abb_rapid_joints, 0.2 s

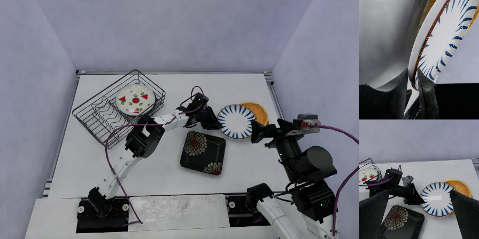R joints 17 21 56 -33 10 8, 186 -278 387, 99 12 3, 12 -98 -16, 92. L joints -46 147 113 -7 27 -70, 370 -212 36, 16 -79 -59, 13 -58 81, 13. Camera -154 27 963, 52 -4 -85, -3 -100 2
T_ROB_R: MoveAbsJ [16.9,20.6,55.6,-32.6,10.3,8.2], vmax, fine, tool0;
T_ROB_R: g_MoveTo 92.0;
T_ROB_L: MoveAbsJ [-45.9,147.1,113.1,-6.9,26.9,-69.6], vmax, fine, tool0;
T_ROB_L: g_MoveTo 13.4;

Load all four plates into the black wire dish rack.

T_ROB_L: MoveAbsJ [-45.1,142.5,116.0,-16.2,27.0,-68.3], vmax, fine, tool0;
T_ROB_L: g_MoveTo 0.0;
